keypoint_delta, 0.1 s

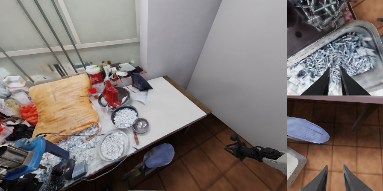R 597 722 227, -26 84 48, 88 -1 48, 30. L -673 791 37, 2 100 2, -7 2 -100, 20. Base. Camera 833, 0 67 74, 100 1 0

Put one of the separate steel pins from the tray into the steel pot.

R500500500497500498504499502 L502504502498501503498502494 B500500500
